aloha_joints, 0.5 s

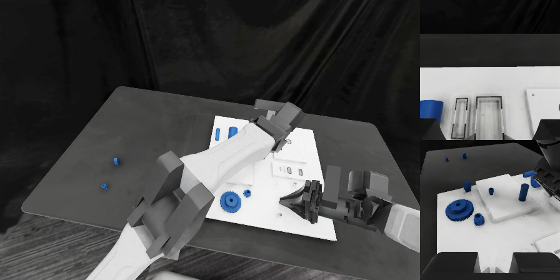R joints -9 103 51 -18 -63 -68, 344 -172 37, 30 85 -43, 94 -33 0, 6. L joints -38 149 136 -36 -27 -28, 527 -88 51, 74 0 -68, 0 -100 0, 35. Camera 128 34 548, 61 6 -79, 17 -98 5
[-0.663, 2.607, 2.365, -0.620, -0.467, -0.483, 0.48, -0.164, 1.805, 0.891, -0.313, -1.096, -1.194, 0.09]

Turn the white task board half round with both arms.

[-0.660, 2.601, 2.346, -0.604, -0.473, -0.484, 0.00, -0.164, 1.804, 0.892, -0.324, -1.134, -1.193, 0.00]
